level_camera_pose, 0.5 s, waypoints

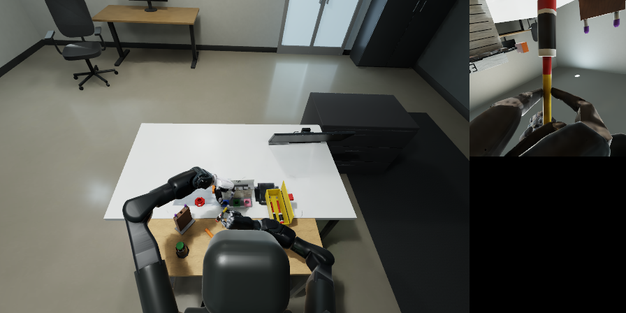R -26 928 483, -65 -2 76, -74 -22 -63, 9, tips 5 103 174, 7 133 189, -8 97 125, -27 96 127, -46 98 126. L -13 858 497, 22 81 -54, 75 22 63, 36, tips 37 94 157, 40 153 167, 38 104 106, 57 107 99, 74 111 95. Camera 1144, 2 75 66, 100 -3 0
R494732371435498576426478437009t500500500i500500500m500500500r500500500l500500500 L497715374522581446575522563036t500500500i500500500m500500500r500500500l500500500

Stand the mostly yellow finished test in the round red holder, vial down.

R494732371436498577426478437000 L498722370520583448574522564035
